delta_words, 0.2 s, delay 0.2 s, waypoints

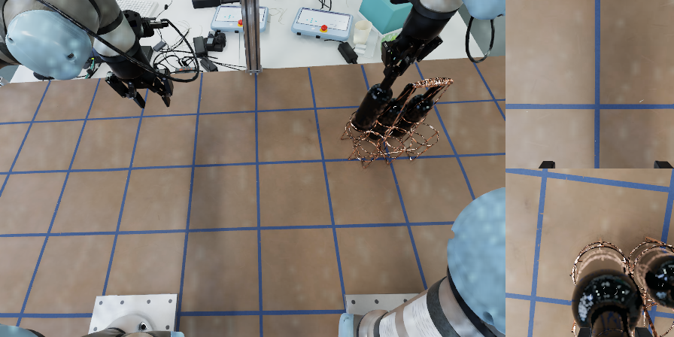R 345 469 481, 0 100 -1, 99 1 16, 30. L -272 465 399, 0 100 0, 100 0 2, 63. Camera 792, -4 91 41, 100 5 0

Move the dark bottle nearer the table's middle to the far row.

R down 76 near 1 tipaway 1 cw 1 close 30 L away 1 tipaway 0 open 1
